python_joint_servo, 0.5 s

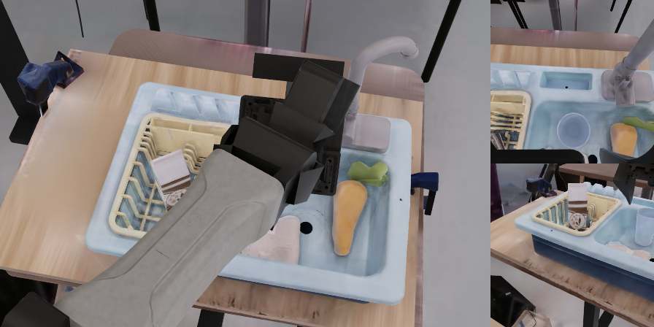R joints -21 95 78 -35 -17 -20, 395 -117 132, 66 6 -75, 8 -100 -1, 65. Camera 8 -143 786, 51 10 -85, 19 -98 0
arm.servo_j([-0.375, 1.654, 1.365, -0.612, -0.301, -0.341])
arm.gripper.move(0.065)

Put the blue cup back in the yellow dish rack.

arm.servo_j([-0.369, 1.655, 1.351, -0.605, -0.285, -0.345])
arm.gripper.move(0.064)
